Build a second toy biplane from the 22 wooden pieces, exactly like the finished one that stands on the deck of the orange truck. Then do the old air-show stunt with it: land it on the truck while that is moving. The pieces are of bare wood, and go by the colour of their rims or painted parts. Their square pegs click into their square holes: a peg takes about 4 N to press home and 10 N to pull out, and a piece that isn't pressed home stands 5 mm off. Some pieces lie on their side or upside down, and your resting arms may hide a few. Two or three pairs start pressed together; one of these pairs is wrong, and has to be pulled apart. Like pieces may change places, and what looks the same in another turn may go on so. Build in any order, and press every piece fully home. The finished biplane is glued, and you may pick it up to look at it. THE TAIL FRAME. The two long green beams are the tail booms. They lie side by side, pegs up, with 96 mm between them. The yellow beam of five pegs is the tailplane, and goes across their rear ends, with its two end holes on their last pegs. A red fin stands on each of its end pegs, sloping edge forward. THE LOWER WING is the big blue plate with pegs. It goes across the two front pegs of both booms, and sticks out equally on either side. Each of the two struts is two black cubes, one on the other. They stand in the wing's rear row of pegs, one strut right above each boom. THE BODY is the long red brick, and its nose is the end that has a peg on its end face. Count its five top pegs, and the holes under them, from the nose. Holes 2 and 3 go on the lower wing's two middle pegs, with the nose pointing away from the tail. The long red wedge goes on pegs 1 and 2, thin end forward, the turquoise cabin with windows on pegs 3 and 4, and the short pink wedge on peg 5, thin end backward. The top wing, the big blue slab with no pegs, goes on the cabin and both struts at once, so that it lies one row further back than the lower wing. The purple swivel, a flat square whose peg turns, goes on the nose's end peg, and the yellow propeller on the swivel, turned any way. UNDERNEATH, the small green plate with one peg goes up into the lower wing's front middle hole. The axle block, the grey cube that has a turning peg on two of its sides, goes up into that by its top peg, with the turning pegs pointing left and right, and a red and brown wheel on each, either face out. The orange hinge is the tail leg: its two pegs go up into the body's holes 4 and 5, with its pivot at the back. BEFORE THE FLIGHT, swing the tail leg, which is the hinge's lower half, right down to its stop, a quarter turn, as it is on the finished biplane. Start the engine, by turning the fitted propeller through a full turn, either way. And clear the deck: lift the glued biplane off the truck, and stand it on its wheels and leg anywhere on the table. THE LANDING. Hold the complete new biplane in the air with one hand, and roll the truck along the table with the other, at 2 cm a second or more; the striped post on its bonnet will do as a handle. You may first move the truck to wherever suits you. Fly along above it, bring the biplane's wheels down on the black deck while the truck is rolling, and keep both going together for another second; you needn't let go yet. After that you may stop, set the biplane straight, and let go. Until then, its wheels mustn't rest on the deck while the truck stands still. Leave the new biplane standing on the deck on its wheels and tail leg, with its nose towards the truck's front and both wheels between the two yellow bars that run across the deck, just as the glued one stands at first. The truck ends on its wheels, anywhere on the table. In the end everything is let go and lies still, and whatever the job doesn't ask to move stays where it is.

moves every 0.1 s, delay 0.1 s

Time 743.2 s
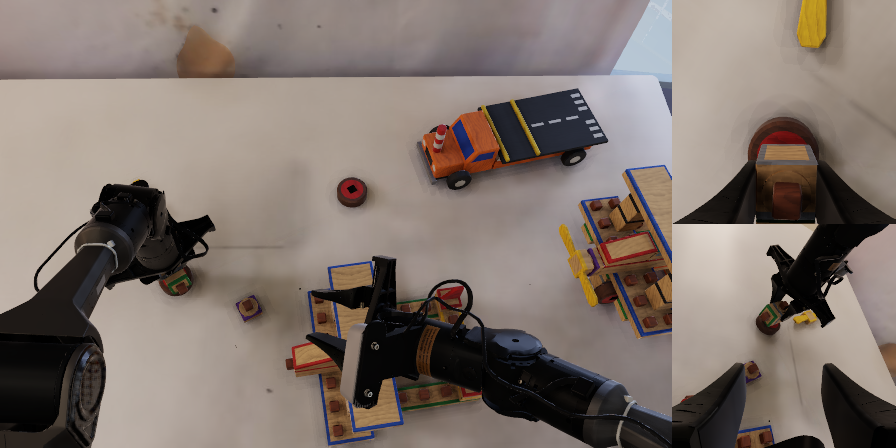C561 R493657305419544539510445583044 L435699339492599514584499554031

L499489500
L499492501500499499490
L499494501501498500490
L499495501
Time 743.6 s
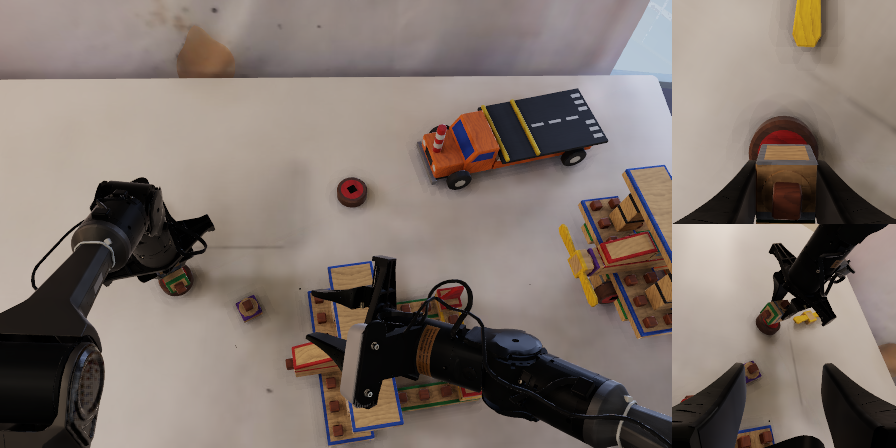C561 R493657305419544539510445583044 L435698339493599514586499552031

L500496501
L500496500
L499496500
L499496500
